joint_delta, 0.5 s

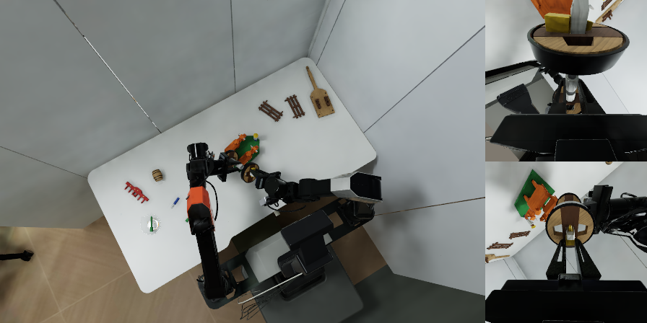R joints 59 104 -62 -5 -33 -116, 313 -5 232, 77 30 -56, 11 80 58, 14. L joints -20 136 -116 56 -60 -60, 370 36 175, -23 -85 -47, 65 -50 57, 20. Camera 119 148 1462, 20 -10 -98, -46 -89 0

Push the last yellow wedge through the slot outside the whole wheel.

R499500503499504497515 L501501497497501498480
